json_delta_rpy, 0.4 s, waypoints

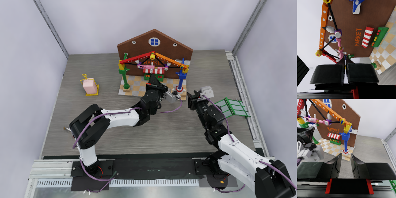R 312 -193 198, 97 25 0, 25 -97 1, 30. L 393 -6 228, 96 -27 -3, -2 3 -100, 0. Camera -162 7 966, 50 1 -87, -1 -100 -2

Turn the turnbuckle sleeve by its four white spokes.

{"right": {"position": {"x": 0.1, "y": 0.0, "z": 0.3}}, "left": {"position": {"x": -10.6, "y": 7.7, "z": 11.6}, "rotation": {"roll": -1.4, "pitch": -1.2, "yaw": 0.8}}}
